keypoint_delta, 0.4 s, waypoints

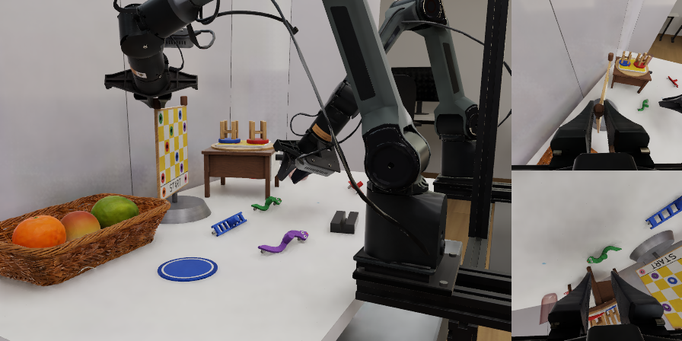R 75 202 1037, -50 78 38, -82 -28 -50, 33. L -192 30 927, -7 50 86, 100 1 8, 16. Camera 282, 0 18 98, 100 0 0

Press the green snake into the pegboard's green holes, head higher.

R479531476492472532510501516 L500500500485500499516500501
